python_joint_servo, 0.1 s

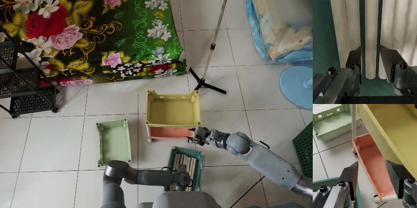R joints -8 17 -44 120 50 -29 -20, 431 -101 393, 38 62 -69, 90 -40 13, 40. L joints 24 -78 73 -85 -122 11 -68, 206 -57 24, 0 0 -100, -22 -98 0, 24. Camera 79 52 1532, 42 1 -91, -1 -100 -2
right.servo_j([-0.132, 0.298, -0.764, 2.101, 0.881, -0.502, -0.343])
right.gripper.move(0.040)
left.servo_j([0.418, -1.358, 1.281, -1.481, -2.135, 0.191, -1.181])
left.gripper.move(0.024)

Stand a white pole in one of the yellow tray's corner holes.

right.servo_j([-0.198, 0.257, -0.785, 2.132, 0.903, -0.451, -0.259])
left.servo_j([0.420, -1.360, 1.283, -1.472, -2.132, 0.195, -1.175])
